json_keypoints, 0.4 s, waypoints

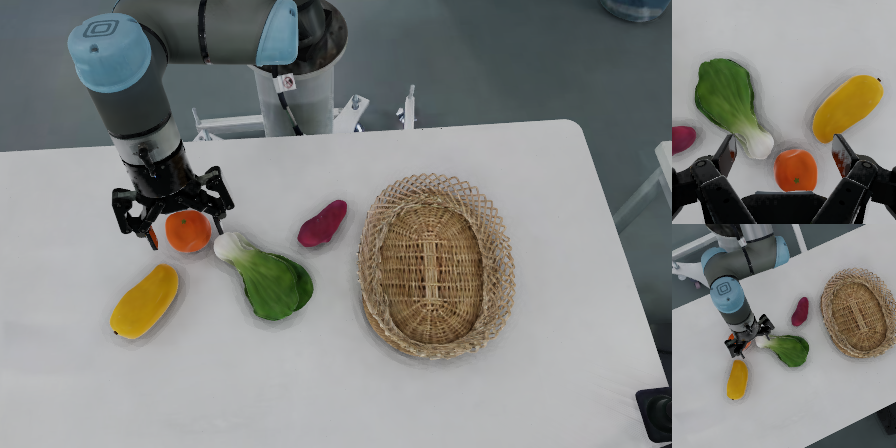R 562 110 151, 21 18 -96, 60 -80 -2, 88. Camera 805 434 864, -43 -17 -89, -38 92 0
{"arm": {"points": [536.3, 88.2, 266.1, 529.3, 152.6, 151.6, 594.2, 66.8, 150.0]}}

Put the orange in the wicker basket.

{"arm": {"points": [481.2, 10.3, 216.0, 459.9, 69.4, 100.5, 543.4, 1.5, 100.4]}}
